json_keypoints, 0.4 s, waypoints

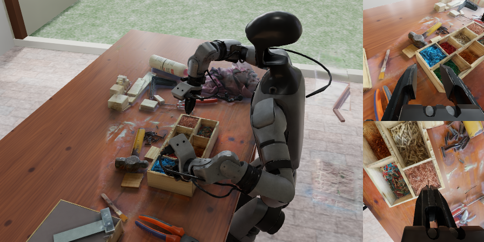R 284 -49 96, 10 23 -97, 94 -34 2, 1. L 223 256 126, 72 -46 -53, -53 -85 1, 39. Camera -68 951 837, 28 -75 -59, -94 -35 0
{"right": {"points": [271.8, -76.5, 212.7, 273.9, -45.3, 96.3, 293.7, -52.5, 96.7]}, "left": {"points": [137.1, 311.3, 189.1, 207.1, 231.4, 125.9, 238.7, 281.6, 125.3]}}

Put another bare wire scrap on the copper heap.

{"right": {"points": [261.3, -58.0, 195.6, 256.9, -25.7, 79.7, 276.5, -30.0, 79.5]}, "left": {"points": [137.1, 311.8, 189.6, 206.4, 231.3, 126.1, 238.7, 282.2, 125.5]}}
